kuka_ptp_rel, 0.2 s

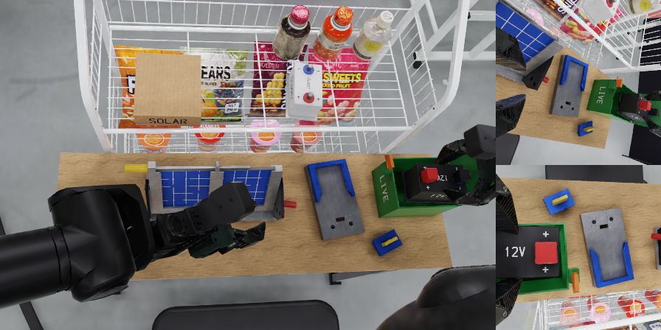R joints -62 -78 89 -113 -18 29 53, 366 -320 65, -1 28 -96, 100 -4 -2, 60. L joints 108 109 61 -133 54 15 4, 295 68 78, 27 -70 -67, -93 -36 1, 32. Camera 133 204 854, 31 -15 -94, -5 -99 14

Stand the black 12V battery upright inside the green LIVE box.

R: PTP_REL {A1 0.15, A2 0.19, A3 0.15, A4 2.56, A5 0.85, A6 -4.15, A7 1.00}
R: GRIP(39.7)
L: GRIP(32.3)
